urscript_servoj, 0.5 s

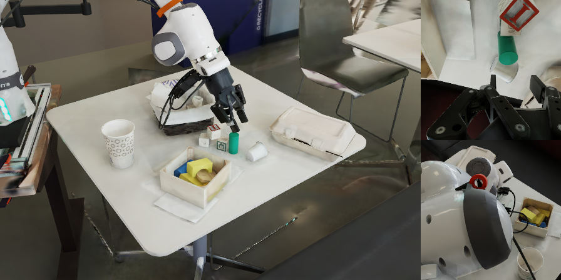R joints 5 40 -24 -112 27 176 1, 674 -272 97, 40 -30 -87, 62 79 1, 52. Camera 428 -1177 684, 15 81 -57, 99 -17 1
servoj([0.0916, 0.6923, -0.4199, -1.9516, 0.4776, 3.0739, 0.0146])
rq_move(103)

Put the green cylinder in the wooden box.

servoj([0.1017, 0.6916, -0.4299, -1.9706, 0.4711, 3.0861, 0.0105])
rq_move(105)
